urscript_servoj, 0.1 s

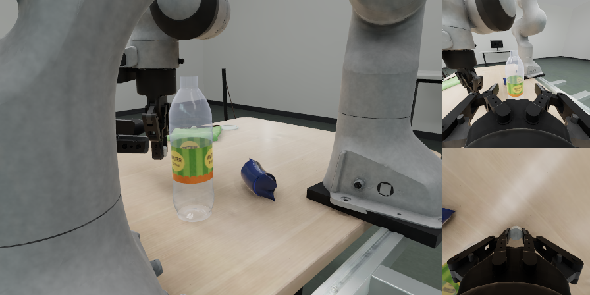R joints 24 2 14 -159 -1 162 -53, 307 -11 73, 1 2 -100, 73 -68 0, 28. L joints -6 7 26 -169 -57 95 135, 162 102 146, -24 -96 -17, -97 24 -3, 85. Camera -239 281 256, 74 -61 -29, -64 -77 -1
servoj([0.4156, 0.0388, 0.2403, -2.7761, -0.0221, 2.8319, -0.9290]) # right
rq_move(172) # right
servoj([-0.1119, 0.1204, 0.4512, -2.9533, -0.9900, 1.6603, 2.3516]) # left
rq_move(1) # left

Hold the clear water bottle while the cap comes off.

servoj([0.4259, 0.1661, 0.2098, -2.7330, -0.1343, 2.8917, -0.8349]) # right
rq_move(255) # right
servoj([-0.1093, 0.1462, 0.4562, -2.9146, -0.9697, 1.6729, 2.3095]) # left
